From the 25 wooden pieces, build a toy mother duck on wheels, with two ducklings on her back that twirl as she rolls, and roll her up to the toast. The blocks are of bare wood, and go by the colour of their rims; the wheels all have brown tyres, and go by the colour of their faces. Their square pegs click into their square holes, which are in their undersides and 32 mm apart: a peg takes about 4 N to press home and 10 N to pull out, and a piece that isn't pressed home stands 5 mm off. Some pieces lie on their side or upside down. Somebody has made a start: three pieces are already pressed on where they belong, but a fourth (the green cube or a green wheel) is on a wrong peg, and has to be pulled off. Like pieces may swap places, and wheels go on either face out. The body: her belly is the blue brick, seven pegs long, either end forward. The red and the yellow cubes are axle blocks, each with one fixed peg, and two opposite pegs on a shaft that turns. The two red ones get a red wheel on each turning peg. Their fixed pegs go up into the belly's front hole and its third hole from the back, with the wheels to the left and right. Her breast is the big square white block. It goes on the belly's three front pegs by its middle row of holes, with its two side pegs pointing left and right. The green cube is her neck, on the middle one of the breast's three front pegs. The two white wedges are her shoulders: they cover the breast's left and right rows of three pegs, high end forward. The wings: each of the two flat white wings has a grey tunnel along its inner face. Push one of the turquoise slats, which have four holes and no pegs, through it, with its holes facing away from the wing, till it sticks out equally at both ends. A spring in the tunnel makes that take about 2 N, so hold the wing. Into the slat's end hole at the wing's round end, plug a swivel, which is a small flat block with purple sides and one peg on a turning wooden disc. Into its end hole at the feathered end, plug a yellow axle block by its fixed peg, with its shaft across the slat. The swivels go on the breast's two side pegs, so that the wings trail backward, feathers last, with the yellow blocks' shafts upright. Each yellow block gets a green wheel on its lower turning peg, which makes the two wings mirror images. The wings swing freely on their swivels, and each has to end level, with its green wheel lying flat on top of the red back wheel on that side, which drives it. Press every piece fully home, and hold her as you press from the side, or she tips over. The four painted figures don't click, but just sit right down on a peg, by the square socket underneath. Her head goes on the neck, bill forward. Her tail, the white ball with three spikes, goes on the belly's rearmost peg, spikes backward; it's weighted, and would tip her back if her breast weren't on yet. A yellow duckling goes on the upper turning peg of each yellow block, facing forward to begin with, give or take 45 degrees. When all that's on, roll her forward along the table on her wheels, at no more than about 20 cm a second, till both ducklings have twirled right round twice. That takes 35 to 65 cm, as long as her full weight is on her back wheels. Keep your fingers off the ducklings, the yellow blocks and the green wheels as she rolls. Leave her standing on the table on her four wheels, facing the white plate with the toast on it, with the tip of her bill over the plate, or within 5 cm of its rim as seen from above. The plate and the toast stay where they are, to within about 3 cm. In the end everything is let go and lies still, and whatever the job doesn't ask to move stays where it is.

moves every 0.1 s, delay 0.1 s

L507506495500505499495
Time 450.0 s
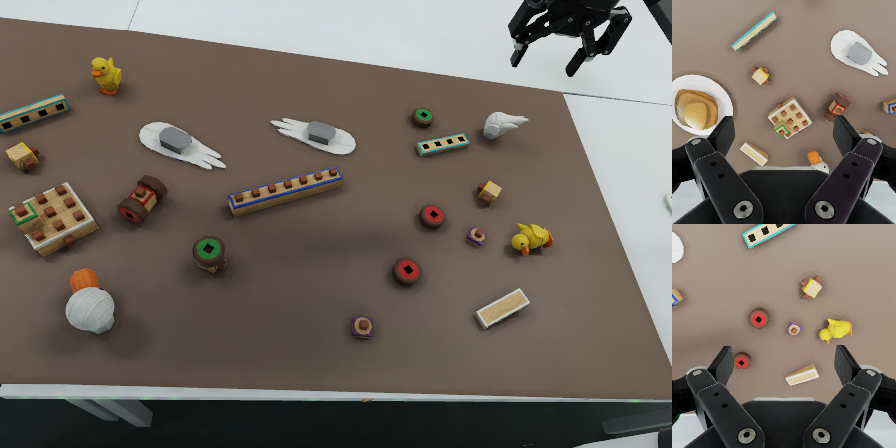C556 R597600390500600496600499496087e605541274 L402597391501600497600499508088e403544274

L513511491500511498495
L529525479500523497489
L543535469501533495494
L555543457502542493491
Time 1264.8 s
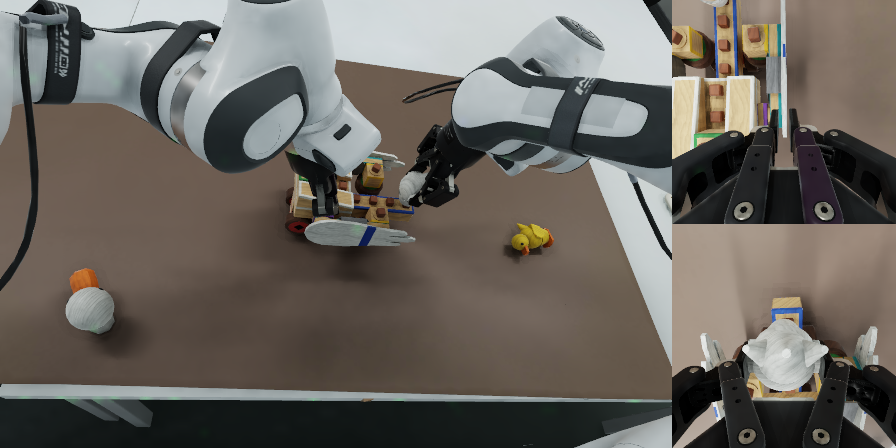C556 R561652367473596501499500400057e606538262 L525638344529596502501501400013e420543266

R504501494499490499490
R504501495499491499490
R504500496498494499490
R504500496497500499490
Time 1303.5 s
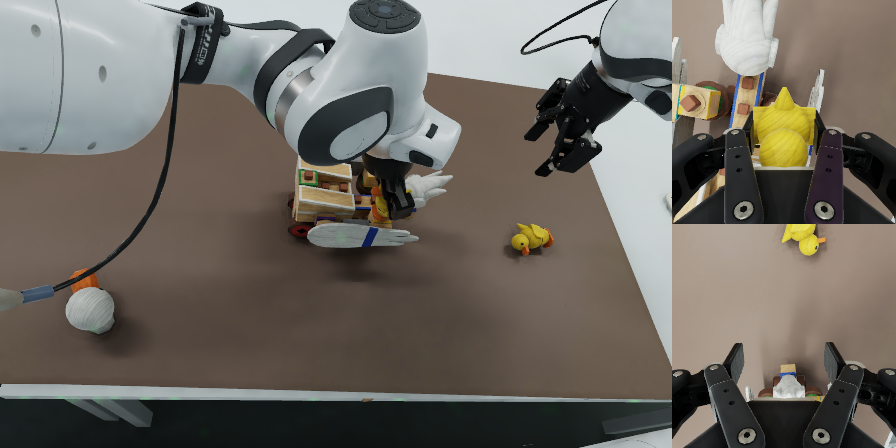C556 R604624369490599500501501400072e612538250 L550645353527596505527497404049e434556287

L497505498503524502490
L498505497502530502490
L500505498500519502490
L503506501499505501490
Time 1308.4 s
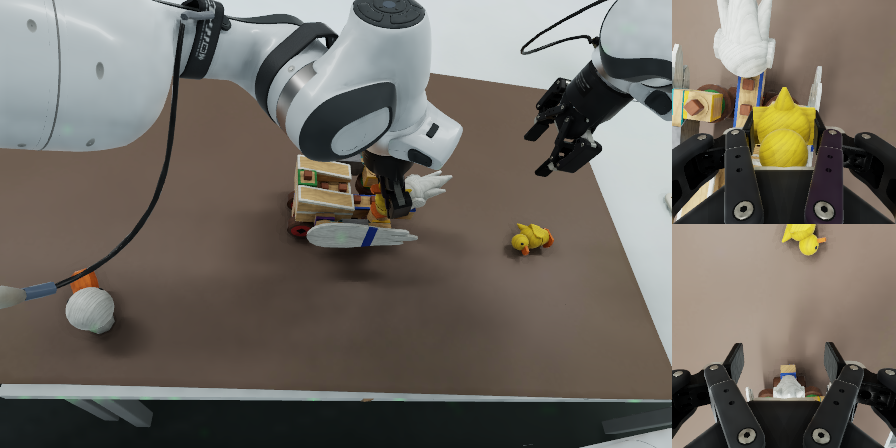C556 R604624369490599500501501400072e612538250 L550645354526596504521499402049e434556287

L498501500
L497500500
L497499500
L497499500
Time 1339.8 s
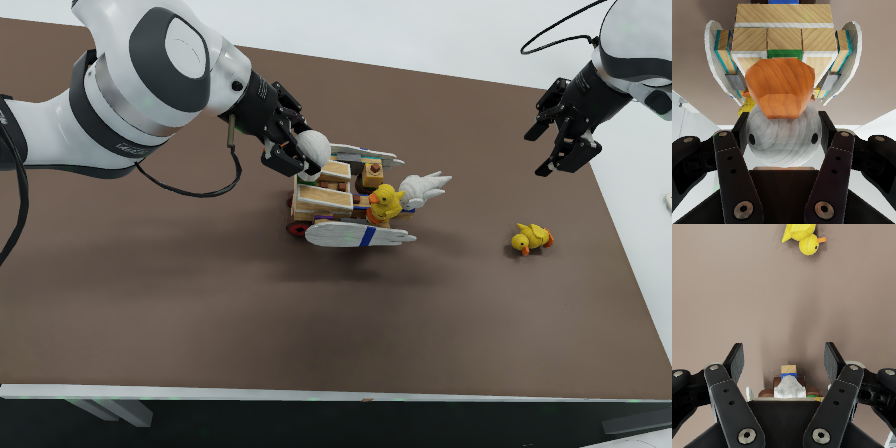C556 R604624369490599500501500400072e612538250 L518632364572569505494498600063e416543266

L501505500
L501505500
L502504500
L502504500
L502504500
L502500500
L502495500
L502495500
L502495500
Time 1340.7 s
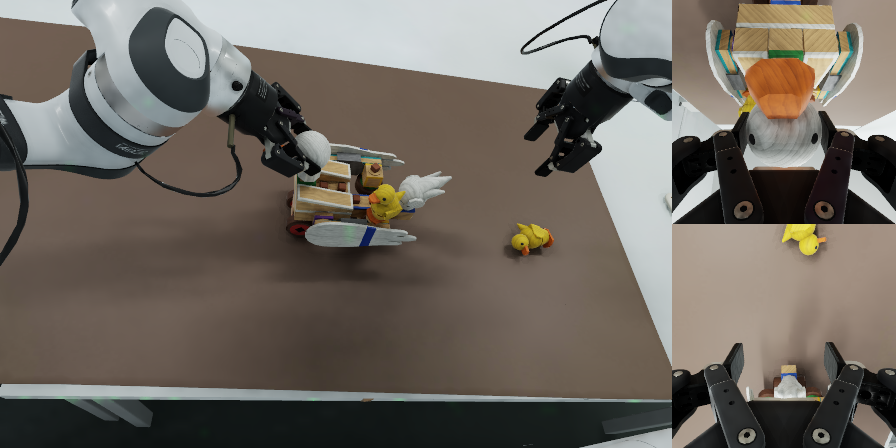C556 R604624369490599500501500400072e612538250 L518632364572569505493500600063e416543266

L502495500
L502495500
L502496501
L501496501
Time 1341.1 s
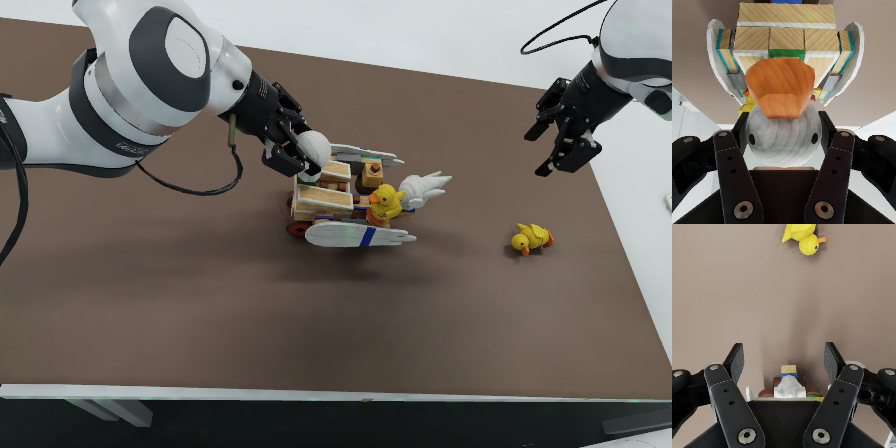C556 R604624369490599500501500400072e612538250 L518631364572569504494500600063e416543266

L500497502
L500497503
L499498503
L499499503
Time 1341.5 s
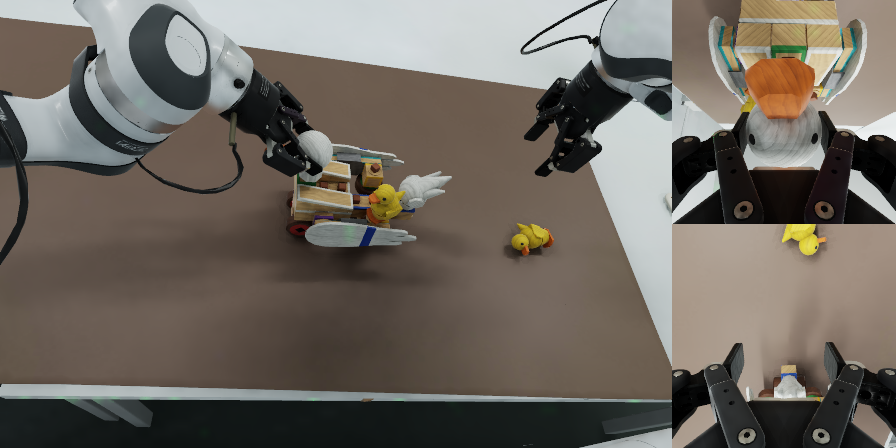C556 R604624369490599500501500400072e612538250 L518631364572569504495500600063e416543266

L499499502
L499500502
L499500502
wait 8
L499501501
L499502501500501501490
L498503502500501502490
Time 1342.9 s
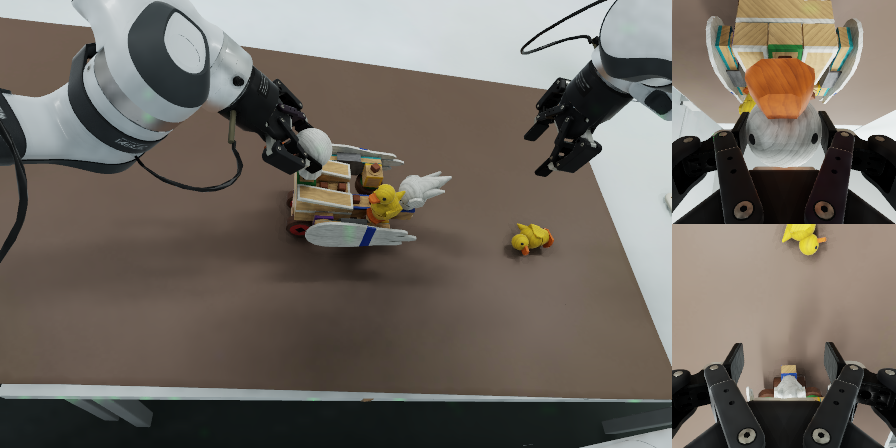C556 R604624369490599500501500400072e612538250 L518631364572570504494500600063e416543267

L498504502
L500503501
L501502501
L502502500
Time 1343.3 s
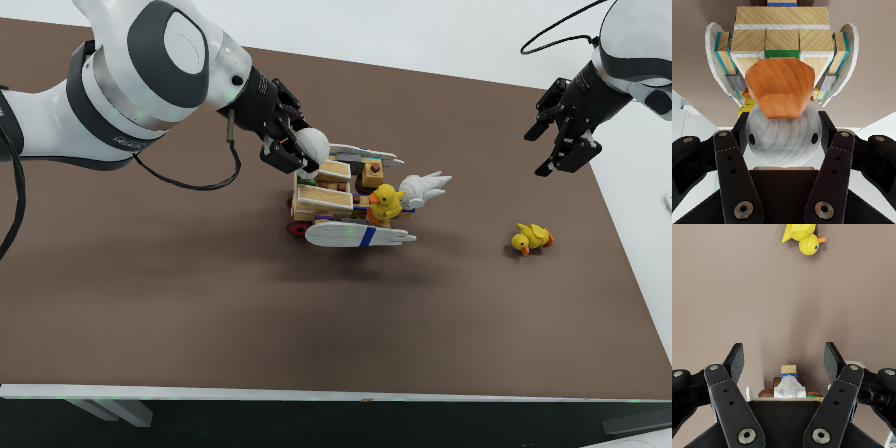C556 R604624369490599500501500400072e612538250 L517631365571571504495499600063e416543267

L502501500
L502501500
hold
hold
L501500499499501501490
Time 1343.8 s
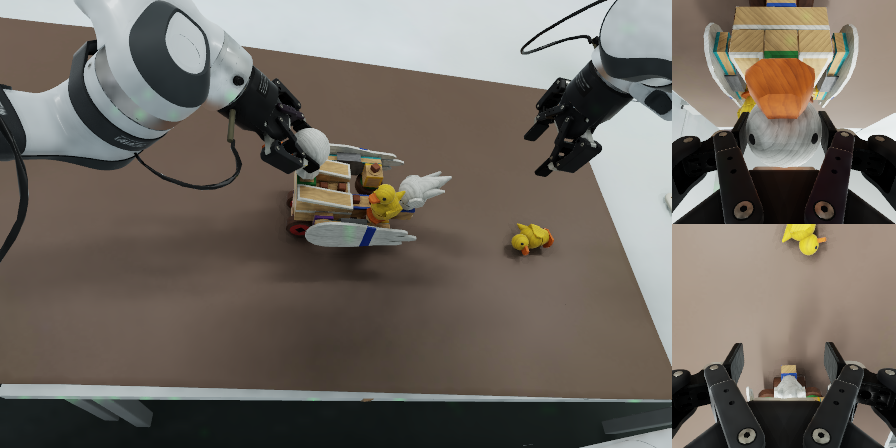C556 R604624369490599500501500400072e612538250 L517632365571571504495500600063e416543267

hold
hold
L501500498
hold
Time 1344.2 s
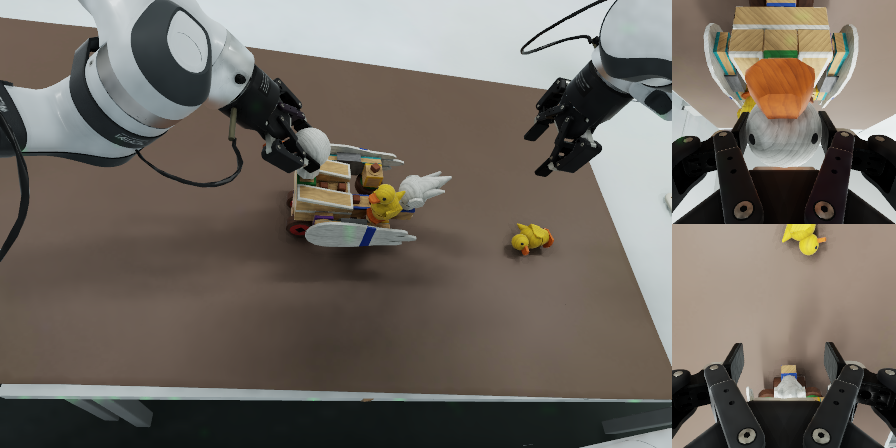C556 R604624369490599500501500400072e612538250 L517632365570571503495500600063e416543268

hold
L500503499
L500506499
L500506499
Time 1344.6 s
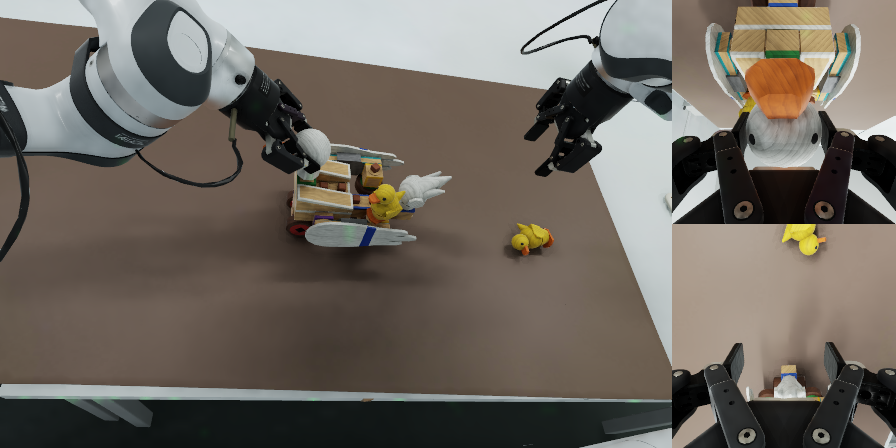C556 R604624369490599500501500400072e612538250 L517632365570571503496501600063e416543268

L500505500
L499504500
L499504500
L499504500
L499504500
L499504500
L499504500
L499504500
L499504500
L499504500
L499503500
L499503499501505500490
L499503498501509500490
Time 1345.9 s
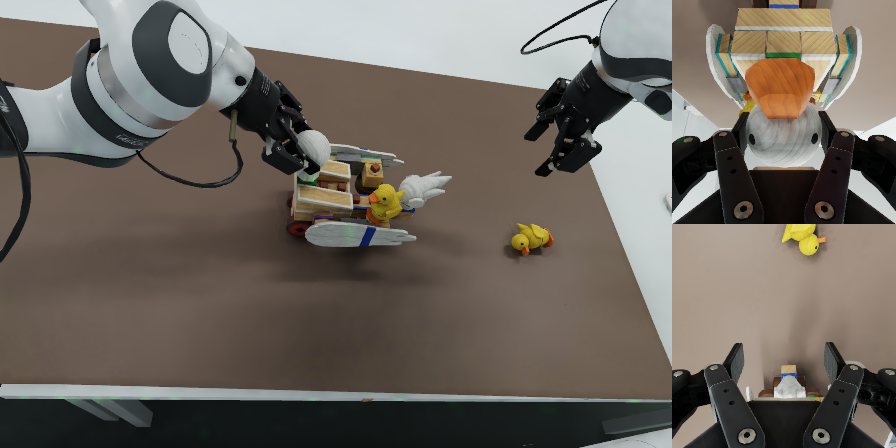C556 R604624369490599500501500400072e612538250 L517632365570571502496500600063e416543269

L500503497500507500490
L501502498499503500490
L503498500499495500490
L503495502500489500490
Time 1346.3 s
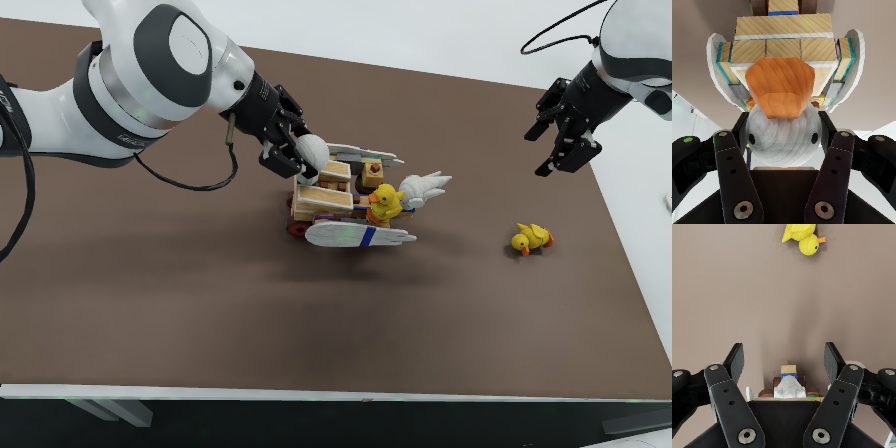C556 R604624369490599500501500400072e612538250 L517634364570571500500500600063e416544270

L502495503500487500490
L501495503500488500490
L496495501500495499490
L492495501500502499490
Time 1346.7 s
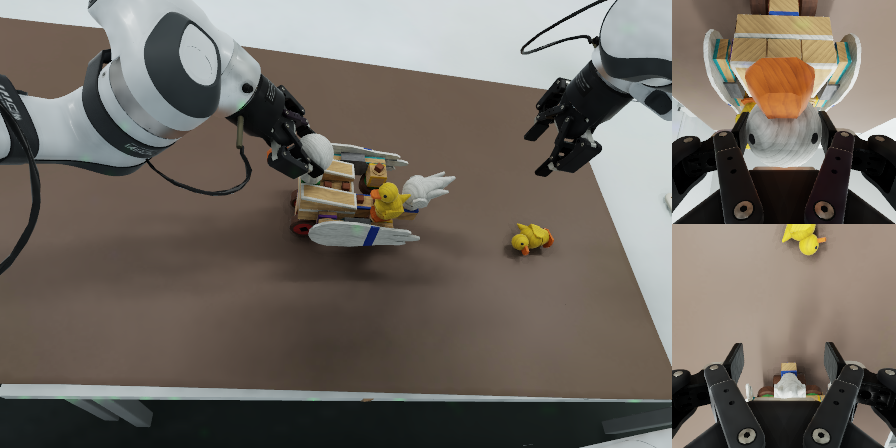C556 R604624369490599500501500400072e612538250 L519634365570572505493500600063e417544269

L491495499500507499490
L490495498500512499490
L492495497499508499490
L495495497499503500490
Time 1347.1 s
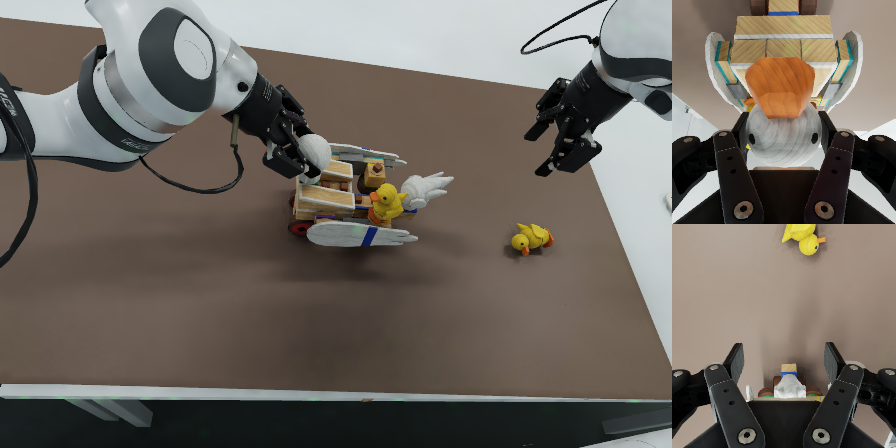C556 R604624369490599500501500400072e612538250 L517634365570571501500500600063e416544270

L499495497499495500490
L501495497500489500490
L501495498500490500490
L500495498500492500490
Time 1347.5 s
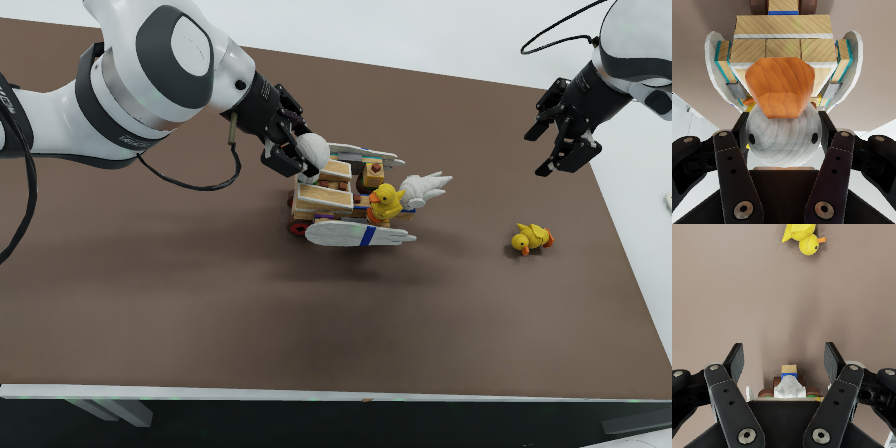C556 R604624369490599500501500400072e612538250 L518634365570571503496500600063e416544270

L497495498499497500490
L496495499499500499490
L496495498
L496495498
L496495498
L496495498
L496495498
L496495498
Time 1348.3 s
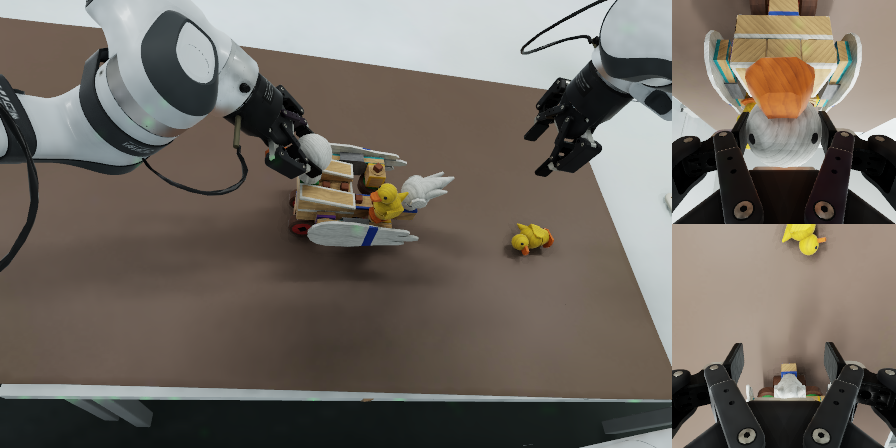C556 R604624369490599500501500400072e612538250 L518634365570572504495500600063e416544269

L496495498
L497495498
L498495498
L499495498
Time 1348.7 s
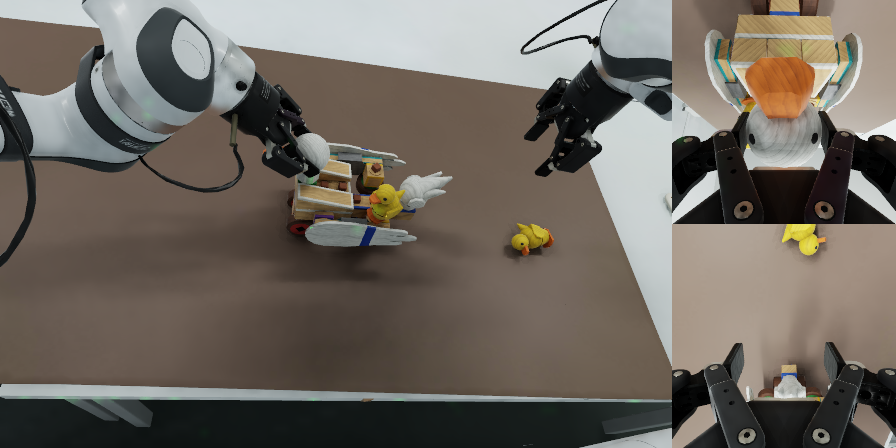C556 R604624369490599500501500400072e612538250 L517634365570571503495501600063e416543269

L500495498
L500495498
L501496499
L501498499
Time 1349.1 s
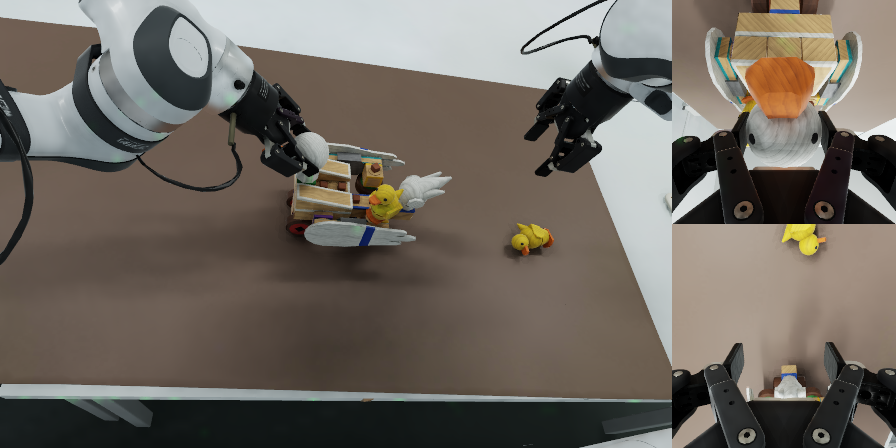C556 R604624369490599500501500400072e612538250 L517633365570571503495500600063e416543269

hold
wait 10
L501503499
L501506500
L501509500
